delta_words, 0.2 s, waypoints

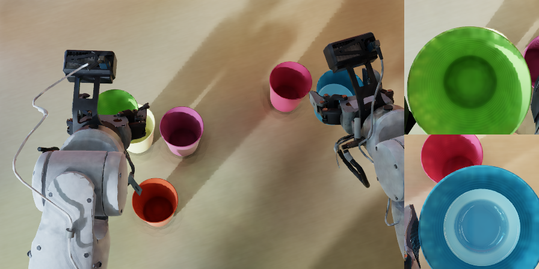R 217 851 401, -24 64 73, 95 0 31, 85. L -137 846 361, 2 72 70, 100 -1 -2, 83. Camera 1037, 0 94 35, 100 0 0

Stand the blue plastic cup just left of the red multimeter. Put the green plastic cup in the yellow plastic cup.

R right 24 up 2 away 30 tipaway 0 close 20 L right 13 down 18 away 19 tipaway 0 close 18
